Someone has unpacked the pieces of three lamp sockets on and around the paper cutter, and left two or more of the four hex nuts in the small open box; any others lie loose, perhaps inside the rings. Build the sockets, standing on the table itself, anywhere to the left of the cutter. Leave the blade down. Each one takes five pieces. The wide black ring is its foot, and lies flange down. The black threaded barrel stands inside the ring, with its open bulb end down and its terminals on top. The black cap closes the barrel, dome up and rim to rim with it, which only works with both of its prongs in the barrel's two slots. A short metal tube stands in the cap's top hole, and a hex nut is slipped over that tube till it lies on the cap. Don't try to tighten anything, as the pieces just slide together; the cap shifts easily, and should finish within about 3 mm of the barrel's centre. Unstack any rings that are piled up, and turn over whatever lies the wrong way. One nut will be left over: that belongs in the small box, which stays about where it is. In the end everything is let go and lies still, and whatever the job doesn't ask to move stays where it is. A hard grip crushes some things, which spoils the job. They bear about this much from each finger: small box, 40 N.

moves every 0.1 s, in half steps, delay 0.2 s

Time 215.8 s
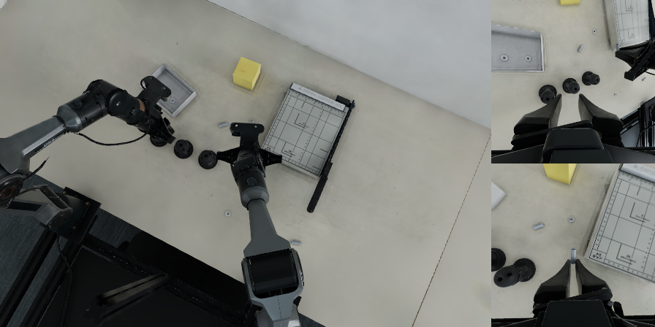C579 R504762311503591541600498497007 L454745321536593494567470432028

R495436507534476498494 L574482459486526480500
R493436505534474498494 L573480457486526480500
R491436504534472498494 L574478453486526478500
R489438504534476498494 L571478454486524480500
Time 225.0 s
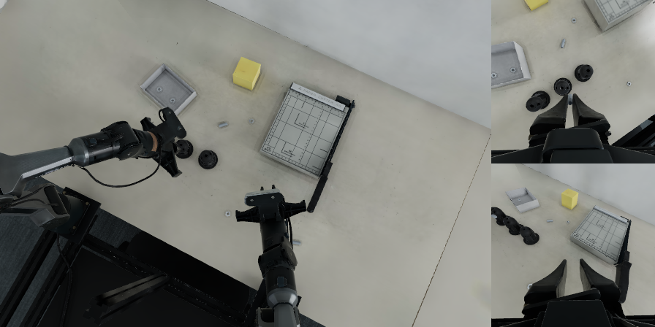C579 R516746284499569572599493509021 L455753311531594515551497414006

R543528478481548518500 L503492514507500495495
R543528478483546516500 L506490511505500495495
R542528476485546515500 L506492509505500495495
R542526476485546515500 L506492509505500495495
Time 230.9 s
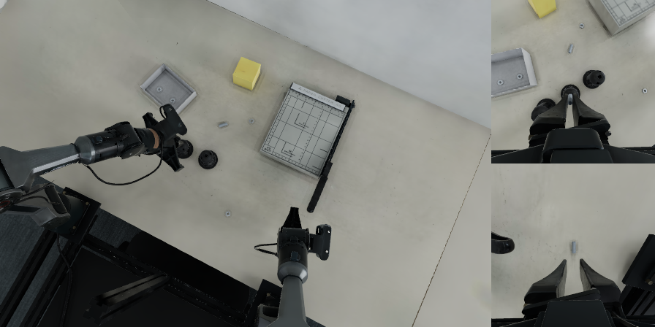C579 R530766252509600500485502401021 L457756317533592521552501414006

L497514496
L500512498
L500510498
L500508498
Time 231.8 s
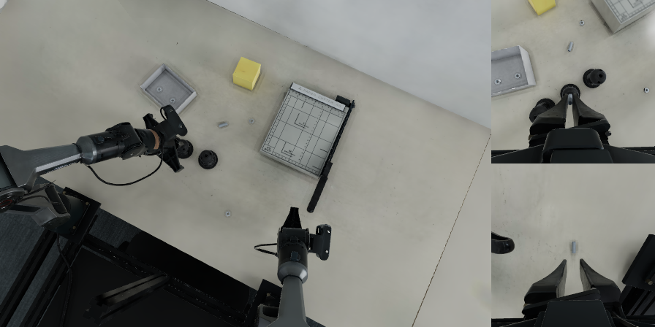C579 R530766252509600500485502401021 L456758316533592520552500414006

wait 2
L498500498
hold
L496500499
L495500497498498502495
L493502495497498505495
L493504495494500509495
L491504496490500514495
L491504496489500518495
L491506496489500518495
L493506497489500518495
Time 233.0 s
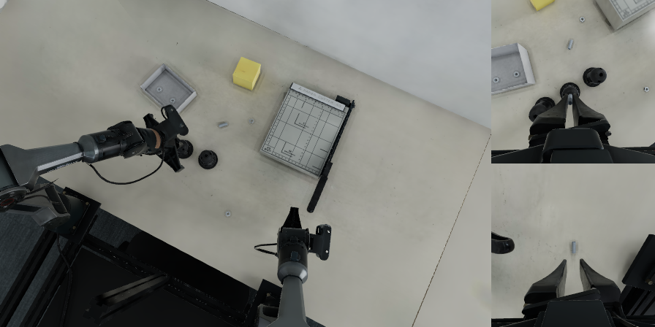C579 R530766252509600500485502401021 L456758316529594517552500415006

L493506497488500521495
L493506497488500521495
L493506497488500521495
L494506499488500521495
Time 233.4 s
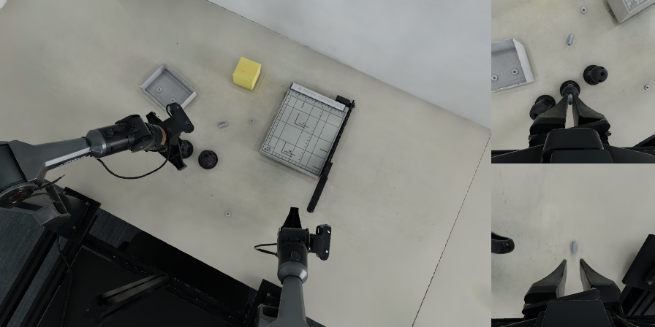C579 R530766252509600500485502401021 L456758316521597512552500414006

L494506499488500521495
L494506499490500520495
L496506499491500518495
L498504500494500511495
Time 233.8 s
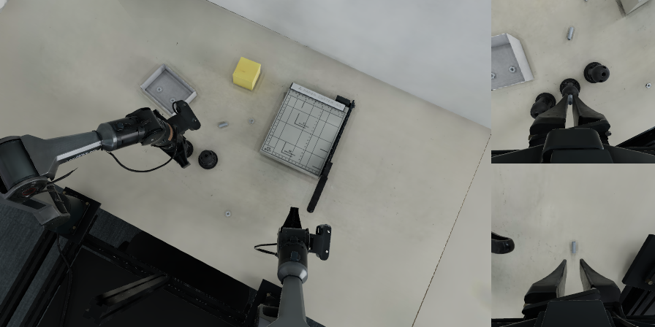C579 R530766252509600500485502401021 L456759316512599507552500414006

L501500504497500507495
hold
hold
hold
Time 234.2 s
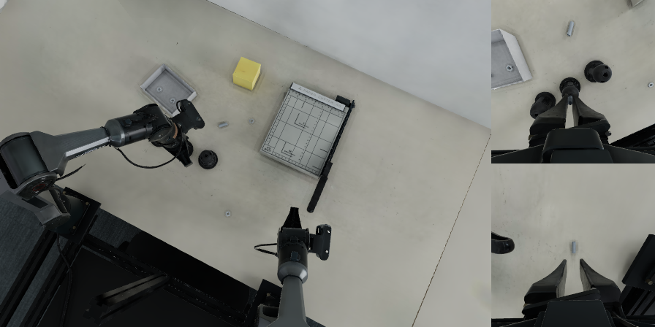C579 R530766252509600500485502401021 L457760316508600504552499414006

hold
hold
hold
hold
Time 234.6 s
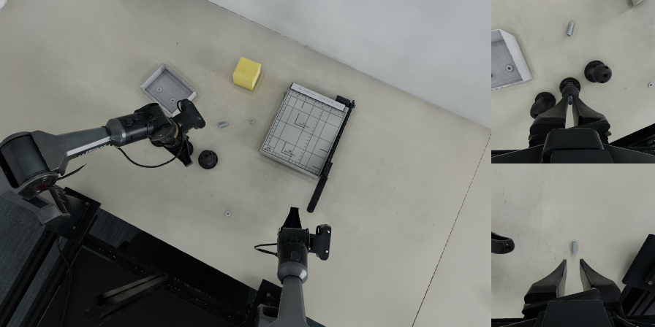C579 R530766252509600500485502401021 L457760317507600504552499414006

hold
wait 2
R502512508504500499500 L500500500500500500531
R505524515508498498500 L500500500500500500531
R504536511506500499500 L502500500500500500521
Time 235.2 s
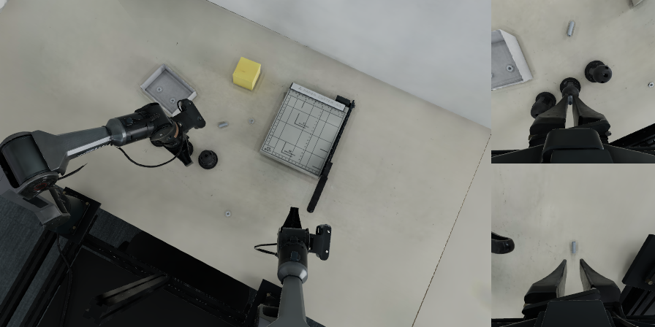C579 R530766251509600500485501401021 L457760317507600504552500414015

R505540505
R506538501500500500500 L495488497498500502500
R506534501 L489476494497500505500
R504520501 L493466495
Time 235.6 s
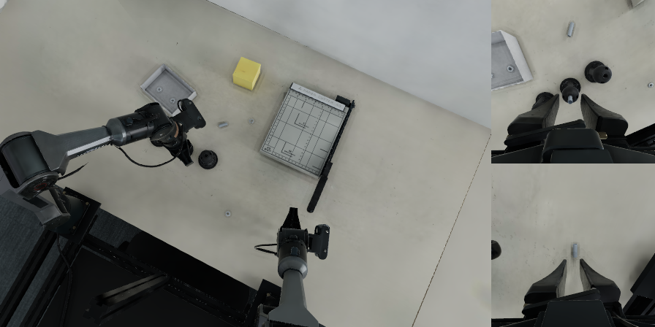C579 R530773252508600501485502401021 L457759317507600504552500414036

R502510500 L498460498
R502504500500498498500 L502462502502500498500
R502506498 L502466502
R502506498 L502470502503500495500
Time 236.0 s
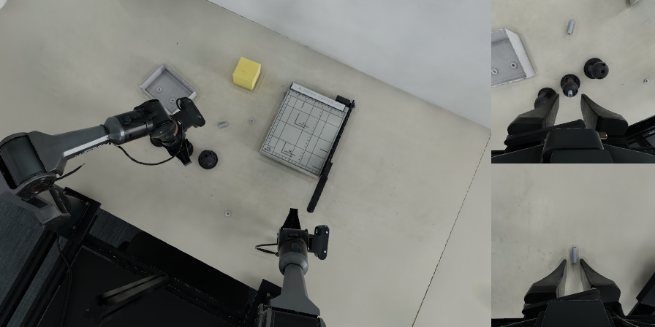C579 R530775252508600501485502401021 L456755316504600502552500414036

R502506498 L502474502
R501506496 L504474501
R501508494498498498500 L504474501
R501508494 L502476502
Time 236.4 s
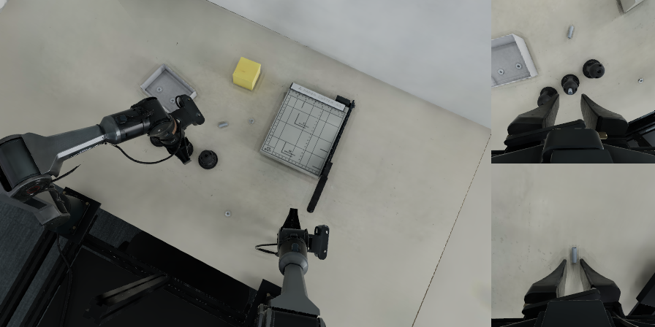C579 R530775252508600501485502401021 L457751316505600503552500414036

R501508496 L502484502
R501508496 L502488500
R501508494 L500492500
R501508496 L500492500
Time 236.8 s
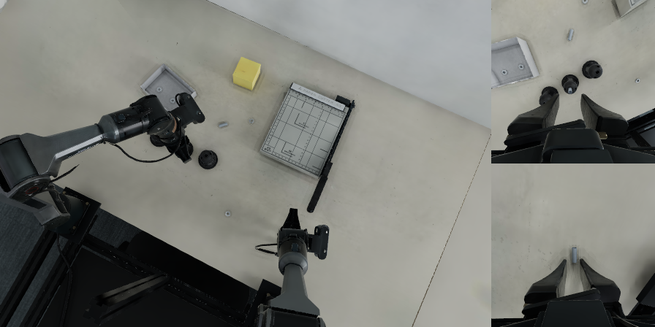C579 R530775252508600501485502401021 L457750317505600503552500414036

R501508496 L500492500
R501508496 L500494500
R501508496
R501508496
R501508496498500500479
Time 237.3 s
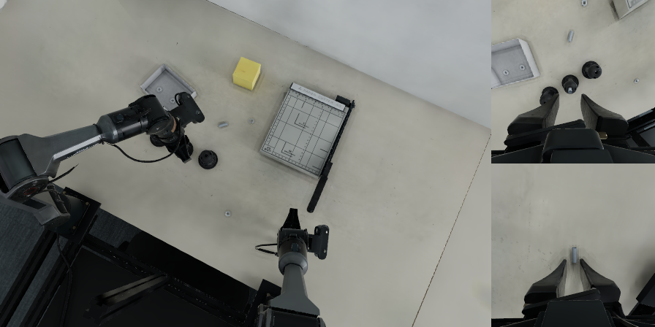C579 R530775252508600501485502401021 L457749317506600504552500414036

R501508494498500500479
R500508488494500499492
R499508486494500499493
R499508486494500499493
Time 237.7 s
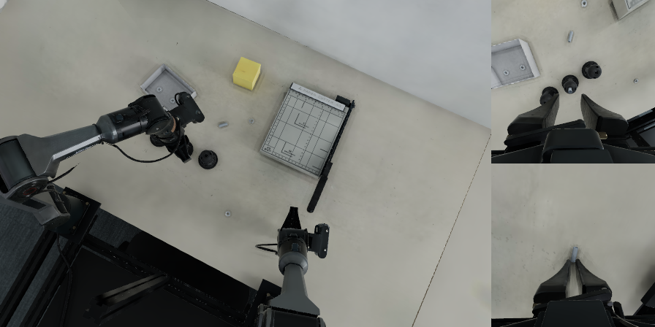C579 R530775253509600503485505401007 L457748317506600504552500414036

R499508486494500501493
R499508486494500501493
R499508486494498501493
R499508486494500501493
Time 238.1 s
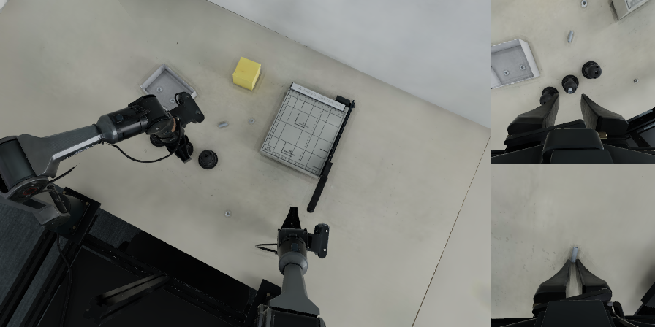C579 R530775253509600503485505401007 L457748317506600504552500414036

R499508486494500501493
R499508486494500501493
R499508486494500501493
R499508486494500501493
R499508486494502501493
R499508486494502501493
R499508486494502501493
R499508486494502501493
R499508486494502501493
R499508486494502501493
R498492478490496500493 L521498480488504490491
R497476472486492501493 L539498460474508483491
R498464490494482499493 L557492448466512474500
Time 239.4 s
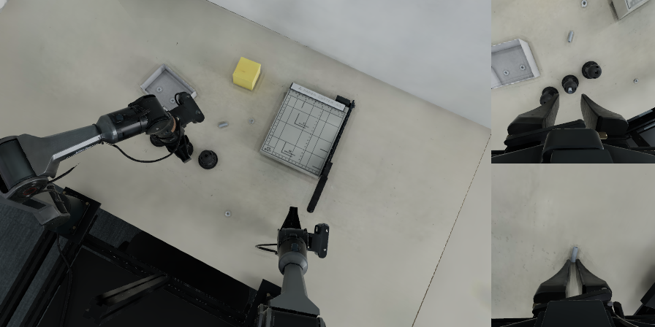C579 R530775253509600503486504401007 L457748316507600503552499414032

R501454524509472496493 L567486444463512468500
R502458551521464494493 L571480448465512466500
R501466557525458491493 L573474453467512466500
R498476555523454492493 L574466459469512463500
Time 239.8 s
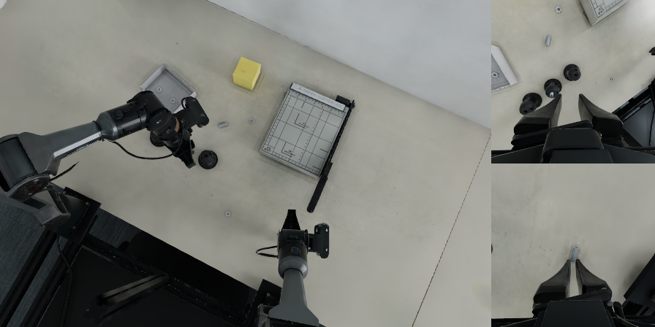C579 R531771252510600502498502400007 L466746308522596484545475414028

R496478556522450490493 L574462463470512461500
R494478556522448490493 L576456469474510458500
R494478554522448488493 L577450475475508456500
R492478552522448488493 L574450480478506457500
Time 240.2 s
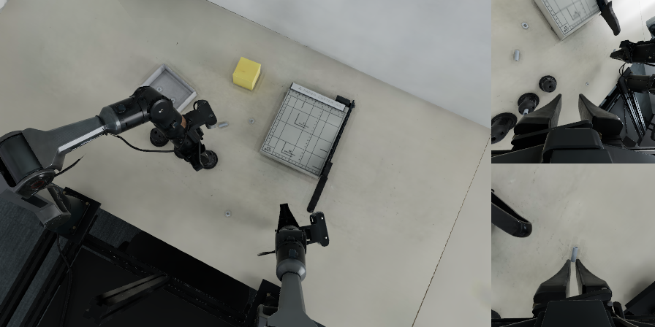C579 R530769258511599513523510403007 L477741302540586468532454417028

R490476553524450487493 L572454484482506459500
R487476549522450486493 L568478481486504468500
R485474548522450486493 L565502475490502478500
R485474548522450486493 L546510483493500487500
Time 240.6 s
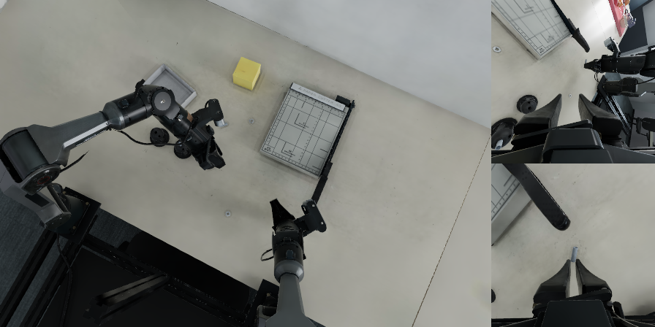C579 R529768265512596525549516414007 L488734299556572458518440422028

R483472548522450486493 L529506490498500492500
R480472547523450483493 L516502497
R478470545523450483493 L512500498
R476468545523452483493 L512500498
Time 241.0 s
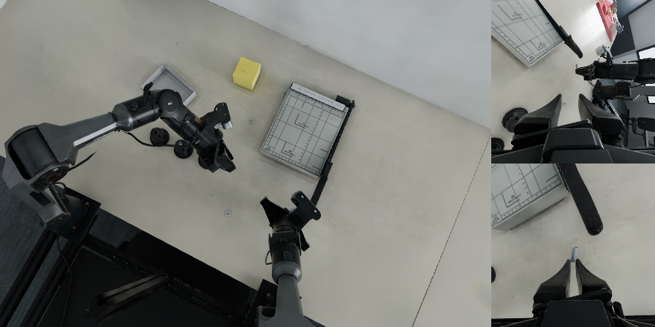C579 R526766270511593535570518431007 L492735297559568457516438423028

R474466546523452483493 L512500498
R472466544523452483493 L510500498
R469464543523452483493 L506500501
R469462541525452483493
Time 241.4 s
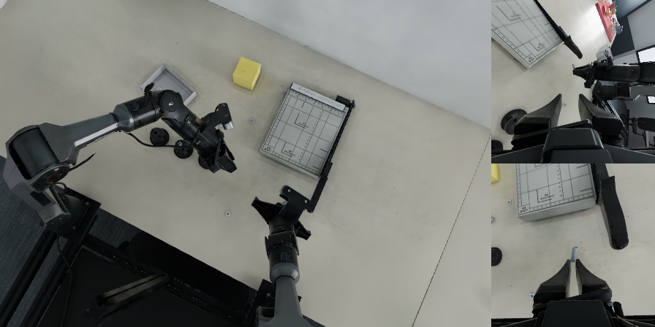C579 R523764275508589545587516453007 L493735297559568456515437424028

R469462541525452483493
R469460539527452481493
R467458539527454481493
R464456537527454481493
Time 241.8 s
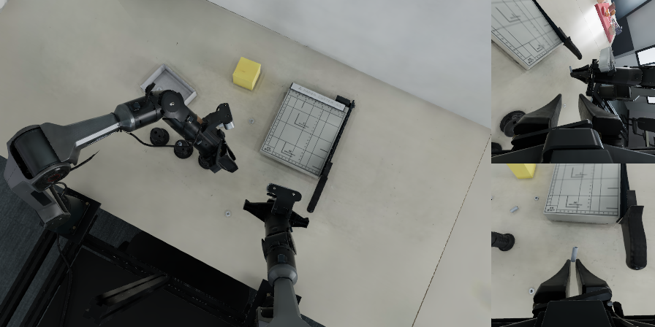C579 R519761280503584554597511478007 L493735297560567457515437423028

R464456537527454481493
R464456535528456478493
R464454533528456478493
R463452531530458478493
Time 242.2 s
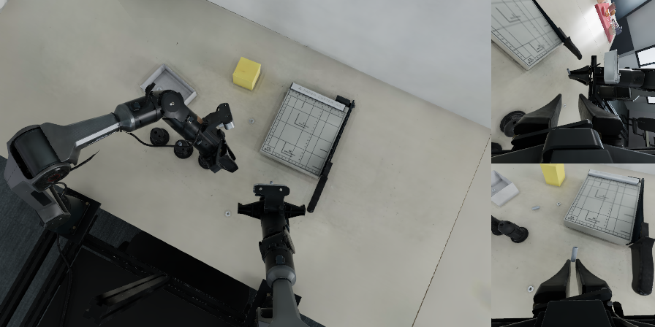C579 R515757284497578563600501503007 L493735297560567457515437423028

R463452530530460478493
R463450528530462478493
R464448527530462478493
R466448525531464480493
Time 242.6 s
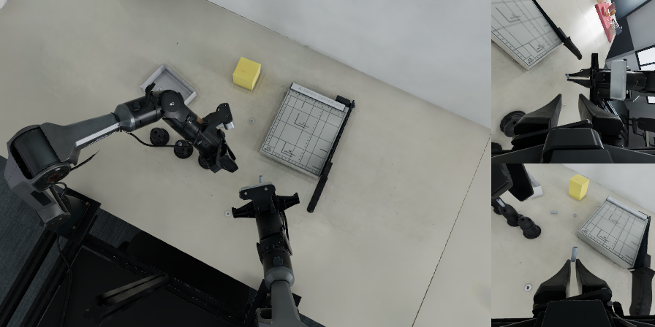C579 R509754287491571570596487526007 L493735297560567457515437423028

R468452523529468482493
R469456520526472485493
R479462516521482492493
R480464514519486494493
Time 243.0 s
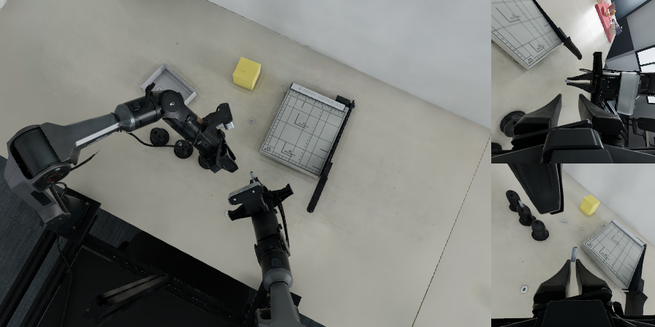C579 R505750290486565575588473540007 L493735297560567457515437423028

R480464512519486492493
R480464512519484490493
R480462512519484492493
R480462512519484494493
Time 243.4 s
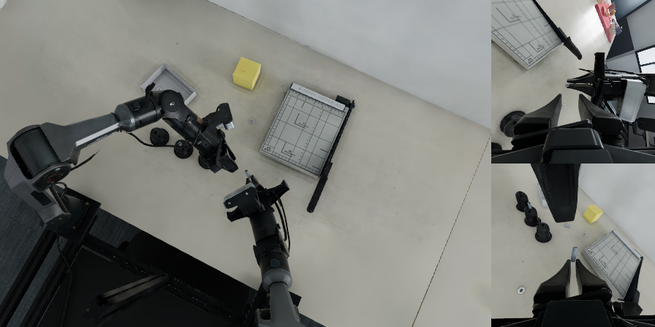C579 R503748291483562577583466545007 L493735297560567457515437423028

R482464512518488497493
R488468510514492497493
R491472508512496500493
R491474508511498502493
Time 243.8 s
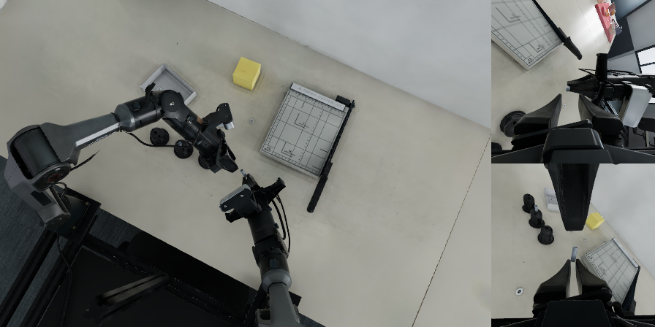C579 R501747291480559578579462549007 L493735297560567457515437423028

R491474508511498502493
R494472509511498502493
R495478507509500502493
R495484505
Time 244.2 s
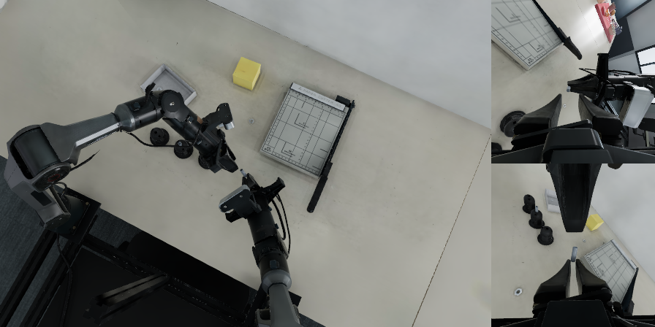C579 R501745292480558579578461548007 L493735297560567457515437423028

R497490505
R499494504
R501496504
hold
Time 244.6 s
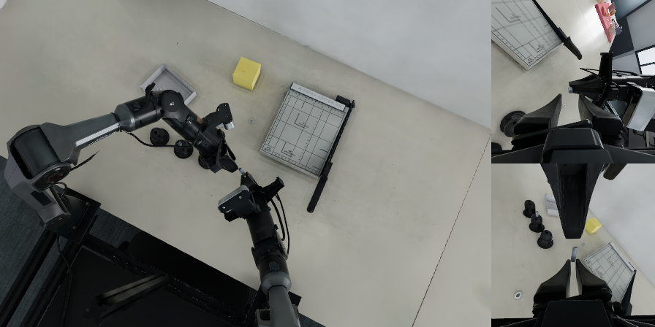C579 R500744292479556580579461548007 L493735297560567457515437423028

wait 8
L504502501
L508504500502498500500
L512508498
L515512493
